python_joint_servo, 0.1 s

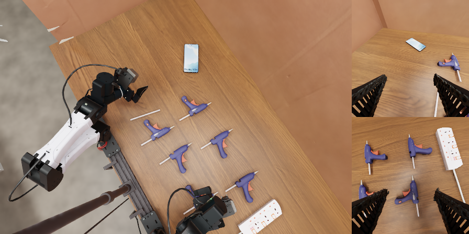R joints 12 64 49 -51 9 20, 265 -225 154, 48 -8 -87, -17 -99 -1, 89. L joints 28 39 24 -16 13 7, 259 346 168, 84 20 -51, 23 -97 0, 89. Camera 218 -18 999, 11 17 -98, 85 -52 1
right.servo_j([0.211, 1.110, 0.861, -0.892, 0.155, 0.349])
right.gripper.move(0.089)
left.servo_j([0.489, 0.683, 0.411, -0.272, 0.232, 0.128])
left.gripper.move(0.089)

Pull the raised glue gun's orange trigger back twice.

right.servo_j([0.023, 1.053, 0.820, -0.862, 0.066, 0.148])
right.gripper.move(0.090)
left.gripper.move(0.090)
